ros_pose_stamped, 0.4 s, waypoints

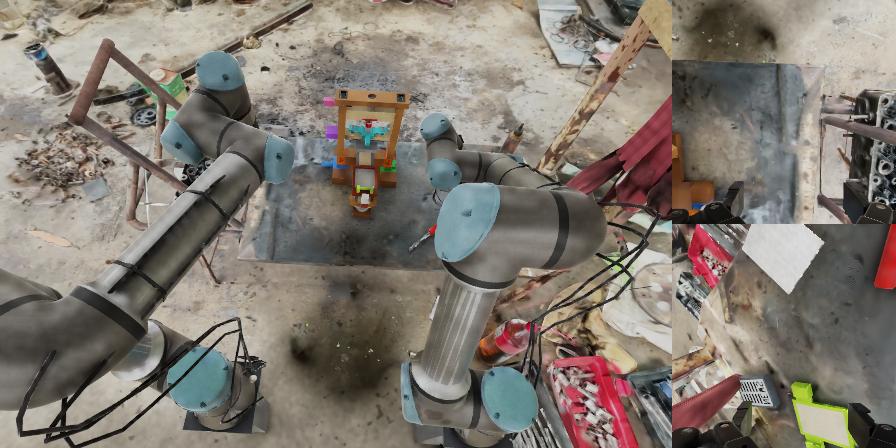R 581 -359 113, -5 -61 -79, 57 63 -52, 79. L 488 270 303, 20 0 -98, -3 100 -1, 82. Camera -135 47 1015, 54 1 -84, 6 -100 2
right_pose: {position: {x: 0.5814, y: -0.3594, z: 0.1133}, orientation: {x: 0.292, y: 0.900, z: -0.314, w: 0.075}}
right_gripper: {position: 0.0786}
left_pose: {position: {x: 0.4880, y: 0.2698, z: 0.3033}, orientation: {x: -0.015, y: 0.995, z: -0.002, w: 0.102}}
left_gripper: {position: 0.0823}

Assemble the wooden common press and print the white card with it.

right_pose: {position: {x: 0.5870, y: -0.4592, z: 0.0733}, orientation: {x: 0.586, y: 0.717, z: -0.339, w: 0.167}}
right_gripper: {position: 0.0780}
left_pose: {position: {x: 0.4878, y: 0.2705, z: 0.3032}, orientation: {x: -0.015, y: 0.995, z: -0.002, w: 0.101}}
left_gripper: {position: 0.0824}
